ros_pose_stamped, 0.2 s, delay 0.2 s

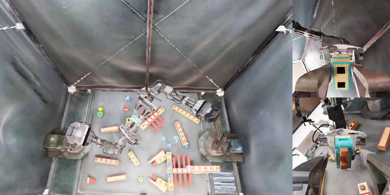R 137 53 240, -73 61 -31, 67 55 -49, 55. L 108 57 208, 74 -61 30, 67 57 -48, 31. Camera -220 17 1235, 43 -1 -90, 2 -100 2
right_pose: {position: {x: 0.1369, y: 0.0535, z: 0.2403}, orientation: {x: -0.470, y: -0.658, z: -0.045, w: 0.586}}
right_gripper: {position: 0.0552}
left_pose: {position: {x: 0.1077, y: 0.0565, z: 0.2080}, orientation: {x: 0.047, y: 0.588, z: -0.463, w: 0.662}}
left_gripper: {position: 0.0307}

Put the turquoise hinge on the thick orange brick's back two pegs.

right_pose: {position: {x: 0.1178, y: 0.0670, z: 0.2355}, orientation: {x: -0.468, y: -0.653, z: -0.044, w: 0.594}}
right_gripper: {position: 0.0553}
left_pose: {position: {x: 0.1077, y: 0.0564, z: 0.2078}, orientation: {x: 0.046, y: 0.588, z: -0.463, w: 0.662}}
left_gripper: {position: 0.0000}
